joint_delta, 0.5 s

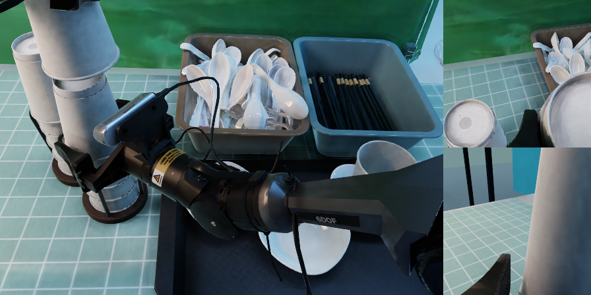R joints 53 128 -82 -4 -40 3, 374 206 164, 57 82 -4, 82 -57 -1, 99. L joints -13 74 -82 -4 44 1, 381 201 362, 80 -21 -55, -23 -97 4, 67. Camera 13 39 526, 67 -1 -74, 0 -100 2

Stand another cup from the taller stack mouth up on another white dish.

R493321742494483513501 L442561404496586234497
